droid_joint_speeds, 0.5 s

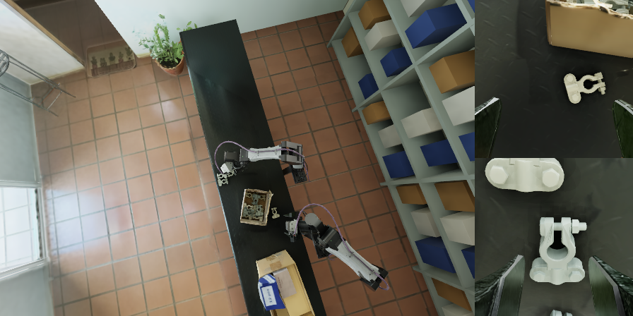R joints -18 109 72 -42 -9 -35, 344 -334 35, 24 8 -97, 31 -95 0, 50. L joints -58 52 43 -36 -35 -29, 201 66 181, 80 -20 -57, -24 -97 -1, 87. Camera 411 -145 1331, -4 -17 -98, -97 25 0

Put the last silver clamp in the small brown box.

[0.00, 0.00, 0.00, 0.00, 0.00, 0.00, 0.42, 0.00, 0.00, 0.00, 0.00, 0.00, 0.00, 0.00]
